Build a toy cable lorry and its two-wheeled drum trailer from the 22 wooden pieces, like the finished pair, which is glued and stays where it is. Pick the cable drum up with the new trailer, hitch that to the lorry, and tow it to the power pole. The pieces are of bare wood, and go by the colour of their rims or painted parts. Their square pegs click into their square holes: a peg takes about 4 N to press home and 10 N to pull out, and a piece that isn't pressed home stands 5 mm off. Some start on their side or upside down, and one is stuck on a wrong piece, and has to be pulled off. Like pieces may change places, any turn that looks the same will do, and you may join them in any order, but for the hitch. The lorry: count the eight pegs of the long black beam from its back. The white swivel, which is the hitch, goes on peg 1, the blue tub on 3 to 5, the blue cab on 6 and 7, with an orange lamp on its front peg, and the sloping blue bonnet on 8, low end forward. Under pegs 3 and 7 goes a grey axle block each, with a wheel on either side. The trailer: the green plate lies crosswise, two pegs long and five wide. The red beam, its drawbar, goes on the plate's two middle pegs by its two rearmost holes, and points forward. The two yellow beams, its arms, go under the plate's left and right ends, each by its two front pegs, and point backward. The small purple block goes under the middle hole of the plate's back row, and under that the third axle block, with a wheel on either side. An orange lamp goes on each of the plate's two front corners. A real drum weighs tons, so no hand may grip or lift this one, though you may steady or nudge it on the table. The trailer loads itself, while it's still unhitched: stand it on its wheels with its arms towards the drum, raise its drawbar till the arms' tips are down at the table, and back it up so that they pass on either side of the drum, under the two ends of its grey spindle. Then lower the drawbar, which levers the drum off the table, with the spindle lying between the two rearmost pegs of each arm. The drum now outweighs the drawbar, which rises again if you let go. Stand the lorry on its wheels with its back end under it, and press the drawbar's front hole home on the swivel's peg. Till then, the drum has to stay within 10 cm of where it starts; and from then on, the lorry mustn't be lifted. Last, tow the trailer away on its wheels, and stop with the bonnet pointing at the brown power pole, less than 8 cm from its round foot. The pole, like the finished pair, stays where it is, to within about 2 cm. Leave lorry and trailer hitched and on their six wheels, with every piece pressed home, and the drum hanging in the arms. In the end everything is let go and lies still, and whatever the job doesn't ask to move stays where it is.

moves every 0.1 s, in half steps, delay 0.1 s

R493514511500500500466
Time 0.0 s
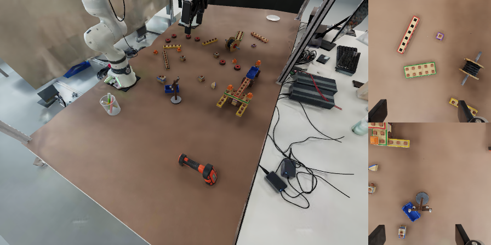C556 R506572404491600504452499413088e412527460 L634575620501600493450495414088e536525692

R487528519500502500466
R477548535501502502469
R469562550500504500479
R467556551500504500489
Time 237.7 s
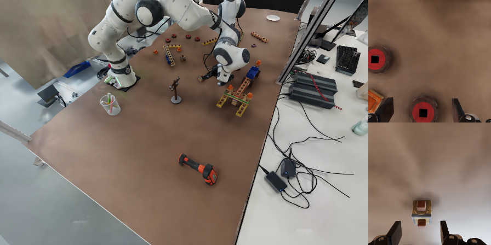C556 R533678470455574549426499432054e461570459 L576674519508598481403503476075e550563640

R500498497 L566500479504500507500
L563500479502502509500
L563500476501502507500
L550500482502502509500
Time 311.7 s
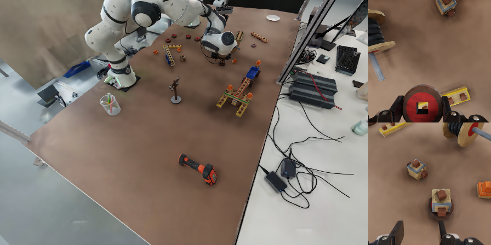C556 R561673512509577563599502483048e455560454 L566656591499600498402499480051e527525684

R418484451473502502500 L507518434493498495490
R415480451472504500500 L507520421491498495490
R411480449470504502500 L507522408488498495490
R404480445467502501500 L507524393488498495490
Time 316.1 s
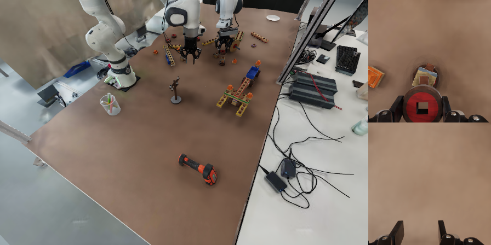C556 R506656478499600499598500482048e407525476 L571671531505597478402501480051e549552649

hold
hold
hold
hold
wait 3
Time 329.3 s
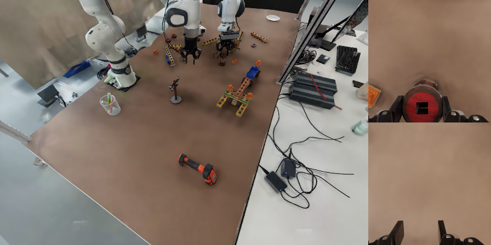C556 R506657478499600499598501482048e407525476 L572674524503598478401500485051e551558644

L500508497
L502508499
L502508499
L502508499
L502508499
L502508499
L500508497
L500508497
L502506499
L503498495
L503494497
L502494499
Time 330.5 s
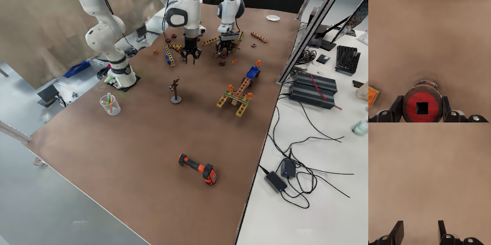C556 R506657478499600499598501482048e407525476 L572675524503598478401500485051e552559644

L502494499
L502494499
L502494499
L502496499
L500496500
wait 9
L501500502
hold
L501504502
L500506500
L500508500
L500508500
L500514503
L500520503
L499524506
L499528506
L498534507501498502490
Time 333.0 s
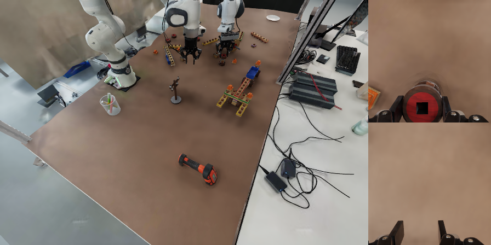C556 R506657478499600499598501482048e407525476 L572675524504598478401500485051e551559643

L496538508
L496542508
L496546511503498503490
L496550511
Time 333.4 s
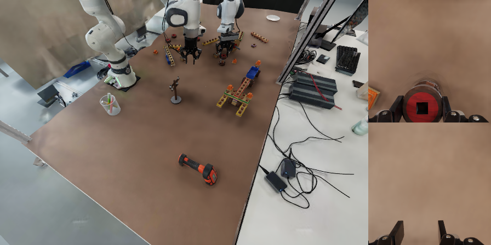C556 R506657478499600499598501482048e407525476 L572676524504598478401501485051e551559643

L495552512
L493550514506498501490
L493550514506496495490
L493550514503496497490
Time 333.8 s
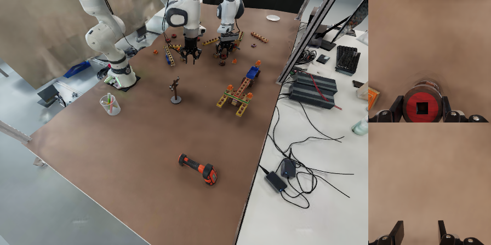C556 R506657478499600499598501482048e407525476 L573676524505597478401501485051e551559643

L493550514500498500490
L494550515497498505490
L494550515496498508490
L494550515499500511490
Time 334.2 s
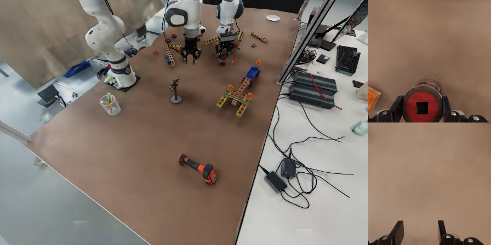C556 R506657478499600499598501482048e407525476 L573676524507597478401504485051e550559643

L494550515502500514490
L494550515503500516490
L493550514506502516490
L493550514510502515490
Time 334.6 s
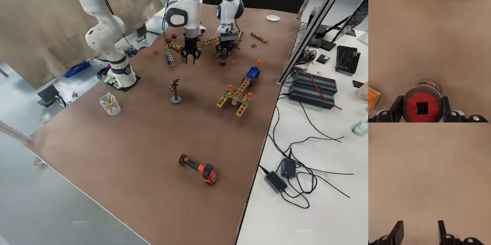C556 R506657478499600499598501482048e407525476 L573676524505597476401502485051e551559643

L493550514513500513490
L493550514515500508490
L493550514515498506490
L493550514513498503490
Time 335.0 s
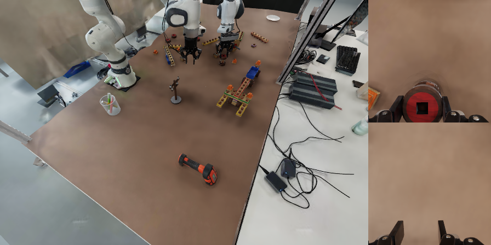C556 R506657478499600499598501482048e407525476 L573676524504597478401501485051e551559643

L493550514510498499490
L493550514507498499490
L494550515504496499490
L494550515503498503490
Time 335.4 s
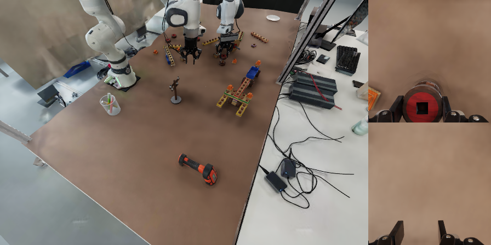C556 R506657478499600499598501482048e407525476 L573676524506598479401503485051e550559643

L494550515504498507490
L494550515502500509490
L494550515502500509490
L494550515502500509490
L494550515502500509490
L494550515502500509490
L494550515502500509490
L494550515502500509490
L494550515502500509490
R507498505499504496506 L495538512502500506490
R515496508496508493506 L496524508
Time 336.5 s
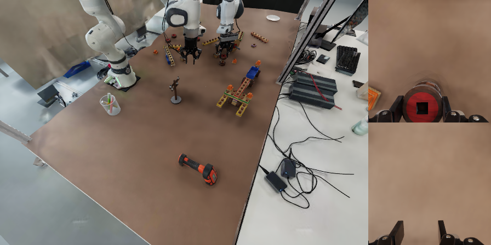C556 R506657478499600499598501482049e407525476 L573676524506598479401503485051e550559643

R530492517494514484500 L497512505501500502490
R543488524489522475500 L498500501
R555484532486528467500 L498482501
R558484538483532464500 L498466501
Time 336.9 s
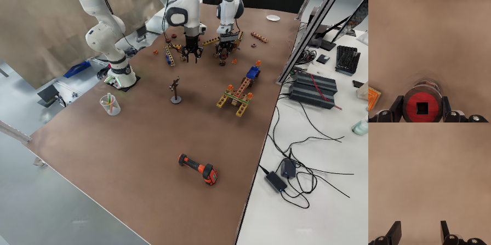C556 R511655480506600497597494476054e407525476 L573676524506598479401503485051e550559643

R559484542485534460500 L502444499497492505490
R558486545488534458500 L502430499495484509490
R561488545491534458500 L503438497493472519490
R561490548494534455500 L504452499491464526490
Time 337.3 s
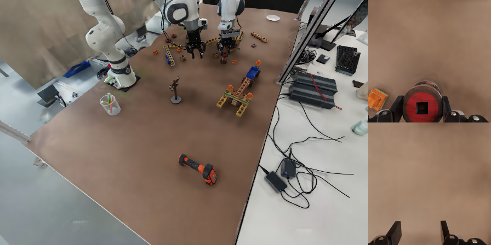C556 R520651485523596485589473464054e407525477 L574669522508597475402503482051e550557644

R565492550497532456500 L504466499490458532490
R569492554501532455500 L503476497488456536490
R574492558504530455500 L502478493487454537490
R580490561506530454500 L501476486487454537490
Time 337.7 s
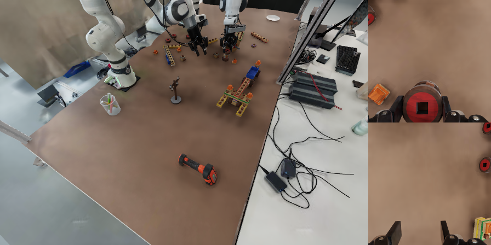C556 R528648489541588474575452454054e409525477 L577663521502596471407491464051e551555647

R580490561507528455500 L503474482485454538490
R580492558507528455500 L503470479485454538490
R579490557507528452500 L505468478486454540490
R579492557507526452500 L506468476486454540490
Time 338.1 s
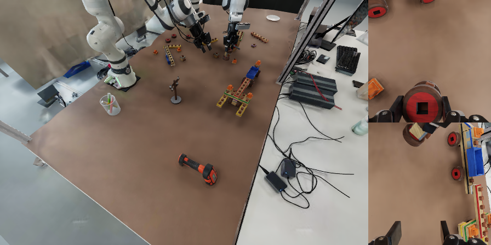C556 R539644496558574467552435445054e416527477 L579659519493593464422473444051e554555649

R579492557509524451500 L507468474486456540490
R578494560510522453500 L507468471488456541490
R578494560511520451500 L508468470488456541490
R578496560513518450500 L510468468489456543490
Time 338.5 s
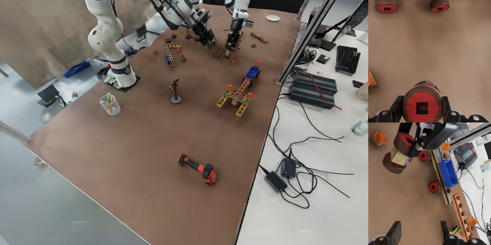C556 R547641501569561461531426441054e422530478 L581655517487590458438460432051e556554650

R578498560513516450500 L510470465489456546490
R576500559515516449500 L510472465489458546490
R578504552516512453500 L512474464490458547490
R581510547515510456500 L512474464490460547490
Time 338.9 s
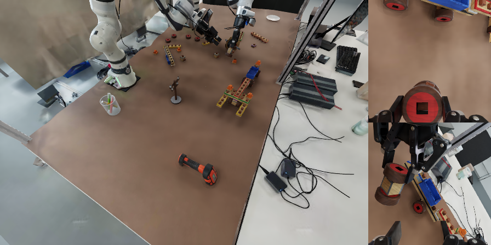C556 R557637507579542456506422437054e431534481 L583651515481586452461449424051e558555651

R564516533513506471500 L507482468492470538490
R560528515510502484500 L506482469494474536490
R554532502508500491500 L504482471494476534490
R551530496508500494500 L503482472494478534490
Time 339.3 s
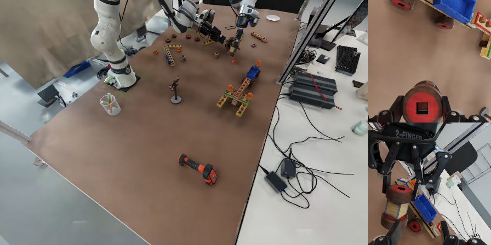C556 R565637510583532454493424435054e438540482 L586648512477581447481443420051e560556652

R541528497506500495500 L501484476496482529490
R535528502506498498500 L502484477494482531490
R531528506506498498500 L502484477496484532490
R528528505506498498500 L500482479496484532490
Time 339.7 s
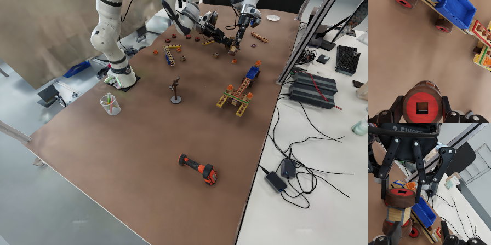C556 R571638508583531453491424435054e442542482 L587646510475579443494440420051e561557652

R524528506507498499500 L502484480496486529490
R519526507507498499500 L500482479496486529490
R513524510506496501500 L500480479496484532490
R510522512506496501500 L500482479497486531490
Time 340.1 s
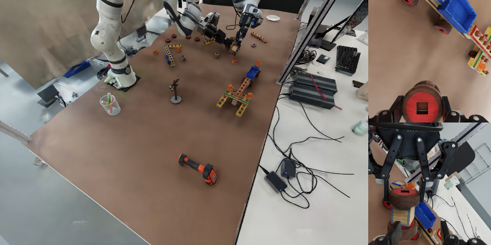C556 R573639507583530453491425435054e443544482 L588645509472576441506440420051e563558652

R507522512506496501500 L502484480496488529490
R507522512506496501500 L499486483496492524490
R507522512506496501500 L498488486495494519490
R507520512506496501500 L497490487496496517490
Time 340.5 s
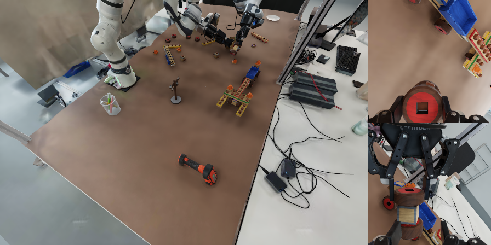C556 R573639507583530453491425435054e444544482 L588644508470574439514441421051e563559652

R506516510506498501500 L495490488496498514490
R504510507 L495490488496500514490
R501502504 L495490488496500514490
L498494488496500511490
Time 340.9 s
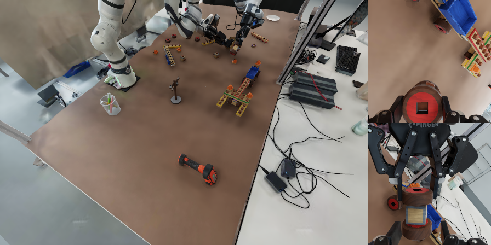C556 R574642508583531454491426433054e445546482 L588643508469573439517441421051e564559652

L501498492498500507490
L501500494
hold
R497498497 L497498500
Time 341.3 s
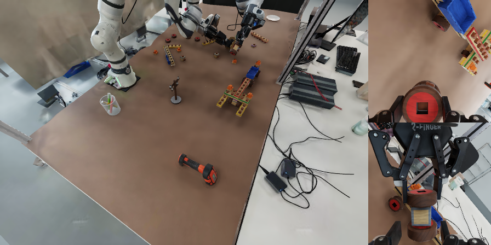C556 R574642509583532455491426433054e445546482 L588643506466571438520441422051e565561652

R497498497
R497498497
R497498497
hold
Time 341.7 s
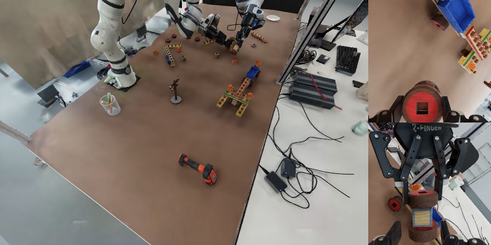C556 R574642508583532455491427433054e445546481 L588642506466570438520441422051e566562652

hold
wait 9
L498502504
L498504504
L498504504
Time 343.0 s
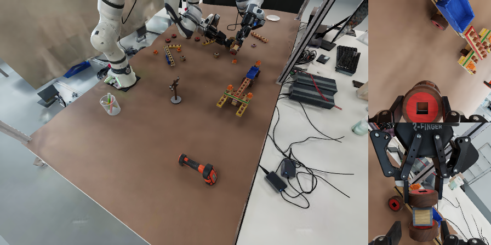C556 R574642508583532455491426433054e445545481 L588642506466570438519440422051e565561652

hold
hold
hold
hold
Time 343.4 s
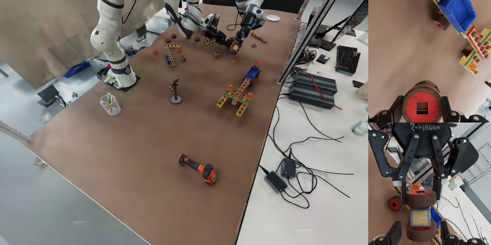C556 R574642508583532455491426433054e445545481 L588643507466571438519441422051e565561652

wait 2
R512504495
R522508489500498497500
R537512485
R547518482
R542520488
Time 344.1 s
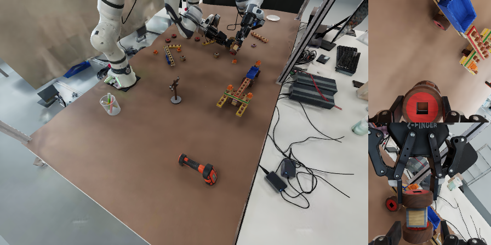C556 R576641506584530455491426434054e446546481 L588643507466571438519441422051e565561652

R546522493
R547524497
R547522497
R543520498
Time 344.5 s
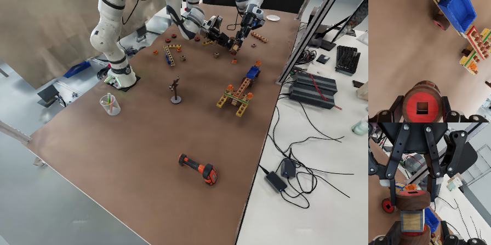C556 R579642503584530455491426433054e447547480 L588643507466571438519441422051e565561652

R541520499
R538520499
R540520501
R537518500
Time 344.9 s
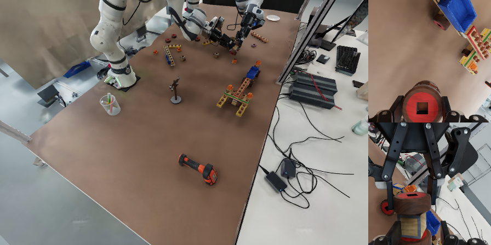C556 R581643502584531455491426433054e449549479 L588642507466571438519441422051e565561652

R534516500
R533514499
R530512498
R528512500
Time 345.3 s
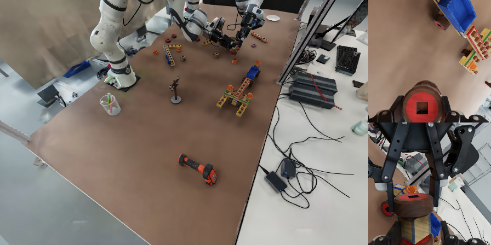C556 R583644502584531455491427432054e450550479 L588642507466571438519441422051e565561652

R526510499
R526510499
R524510501
R524510501
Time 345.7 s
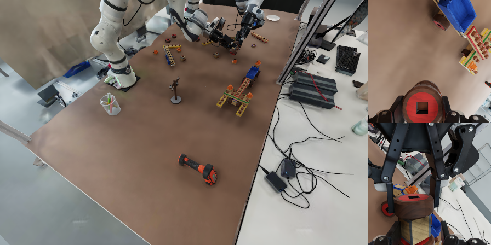C556 R584645502584531455491427432054e450551479 L588642507466571438519441422051e565561652

R521510500
R517508502
R508506504
R501502507
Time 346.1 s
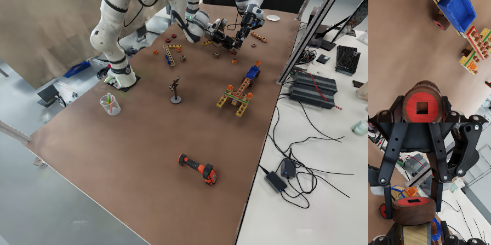C556 R586646501584531455491427433054e452552479 L588642507466571438519441422051e565561652

R498500507
R495498507
R494496505
R495496504
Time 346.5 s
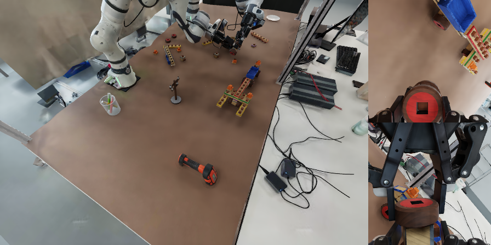C556 R587646502584531456491427433054e452553479 L588642507466571438519441422051e565561652

R496496498
R497496497
R496496495
R496496495
R497496497
R496496498
R496496498
R496496498
R496498498
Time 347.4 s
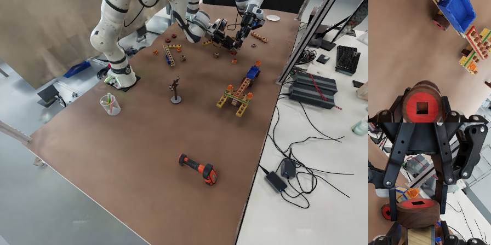C556 R587646502584531456491427433054e452553479 L588642507466571438519441422051e565561652

R496500498
R496502498
R494502499
R494502499
R496502498
R496500498500500500460
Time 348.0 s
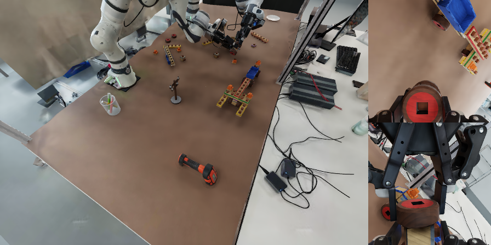C556 R587646502584531456491426433054e452553479 L588642507466571438519441422051e565561652

R499500498500500500460
R499498498500500500460
R500500500500500500460
R500500500500500500460
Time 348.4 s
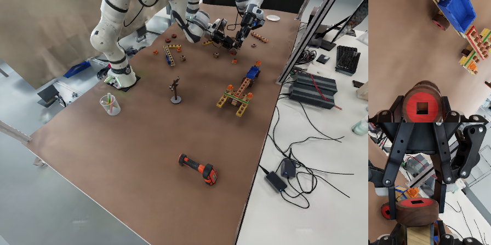C556 R586646502584531456491426433046e452553479 L588642507466571438519441422051e565561652

R500500500500500500460
hold
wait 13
R500500500500500500525
R500500500500500500525
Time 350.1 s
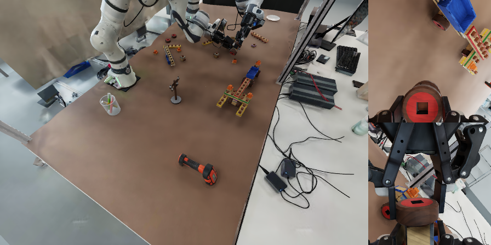C556 R586646502584531456492426433046e452553479 L588642507466571438519441422051e565561652

R500500500500500500525
R500500500500500500517
R500500500500500500508
hold
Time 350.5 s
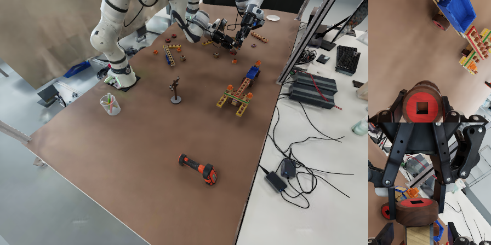C556 R586646502584530456491426433071e452552479 L588643507466571438519441422051e565561652

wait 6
R490496506
R479492512
R464486520
R454482523
R455482522
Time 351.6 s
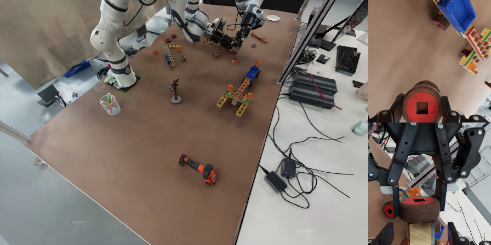C556 R584645504584531456493426433071e451551480 L588643507466571438519441422051e565561652

R457482517
R462484514
R468486511
R474488509
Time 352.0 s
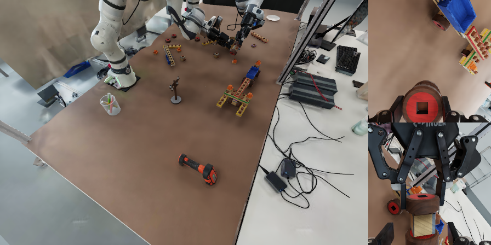C556 R579643507585531457493426433071e448548481 L588643507466571438519441422051e565561652

R480490507
R480490507
R481490508
R479490510
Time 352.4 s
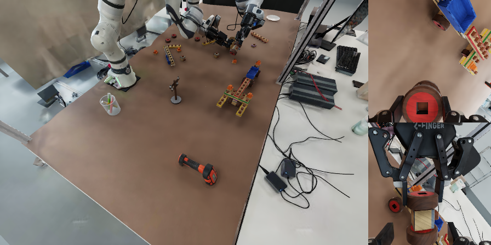C556 R576643508584531457493426433071e446546481 L588643507466571438519441422051e565561652

R484490508
R487492506
R493494504
R494494502
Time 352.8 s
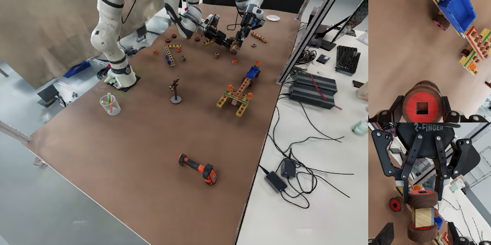C556 R574642508584531457493426434071e445545482 L588643507466571438519441422051e565561652

R497496503
R497496503
R497496503
hold
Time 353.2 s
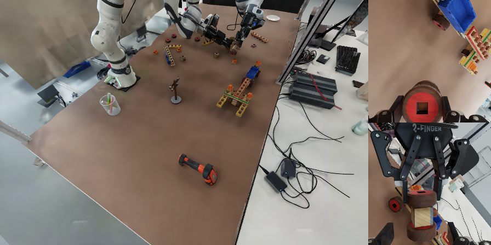C556 R574641509584531456492426433071e444545482 L588643507466571438519441422051e565561652

hold
hold
R502502496
R502502496
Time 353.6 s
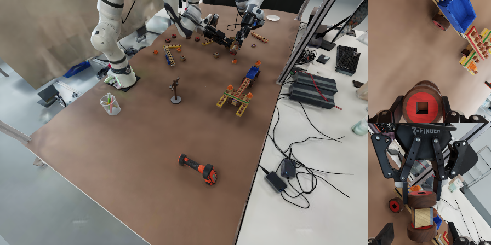C556 R573641509584530456491426433071e444545482 L588643507466571438519441422051e565561652

hold
hold
hold
hold
R501502504
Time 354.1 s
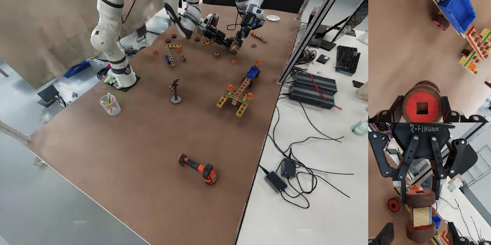C556 R573641509584530455491426433071e444545482 L588643507466571438519441422051e565561652

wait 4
R492502494496500495483 L495498494501494504490
R483502488491500492483 L491496489502490509490
R464500475482502484487 L481492477506480516490
R447496468476502478500 L473488468508472522490
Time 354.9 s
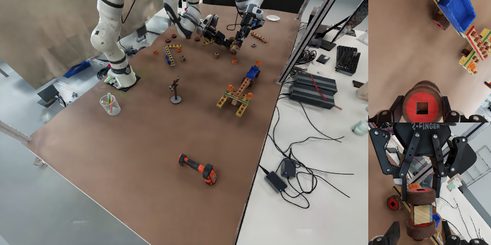C556 R572642507584529454490425435056e444545482 L587642506466571438521441422051e565561651

R431492461468500472500 L463484455509464529490
R420488460466500469500 L458484449510460531490
R436484470471498475500 L468488459509468526490
R435482469470498473500 L472490461509466526490
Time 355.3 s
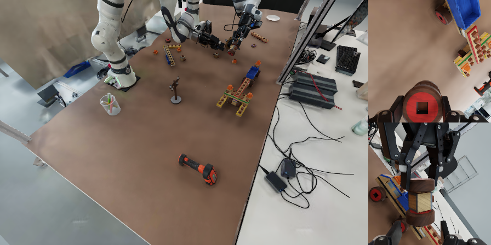C556 R563643501585513449480418446054e444545484 L582640501466569436539448424051e563561649

R434476464468498472500 L474488459509464529490
R447478471474498475500 L482490466508468525490
R452482467474498475500 L475488461509466526490
R461484465473498473500 L471486456510464531490
